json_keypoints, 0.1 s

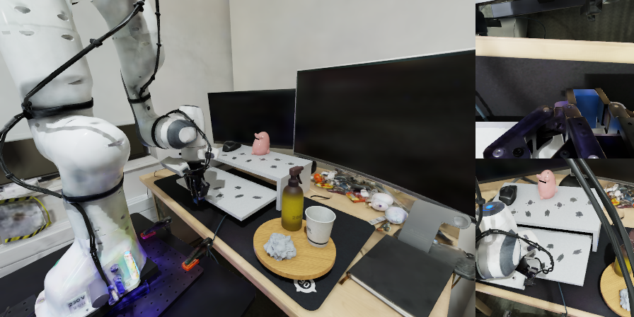R 316 32 48, -6 1 -100, 19 98 0, 26. Camera -139 -500 449, 76 56 -33, 58 -81 -5
{"arm": {"points": [323.2, 30.1, 167.5, 311.4, 9.2, 47.7, 320.0, 53.9, 47.8]}}

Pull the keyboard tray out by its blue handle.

{"arm": {"points": [313.0, 31.1, 167.3, 300.7, 23.4, 47.7, 304.5, 43.0, 47.7]}}
